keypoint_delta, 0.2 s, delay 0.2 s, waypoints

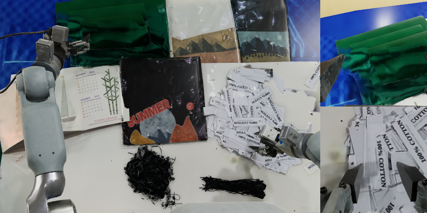R 315 1360 229, -46 86 21, 43 0 90, 47. L -276 1213 562, 19 58 79, 98 -2 -22, 101. Camera 1408, 0 97 25, 100 0 0

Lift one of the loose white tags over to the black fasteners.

R500510500498500496502500504
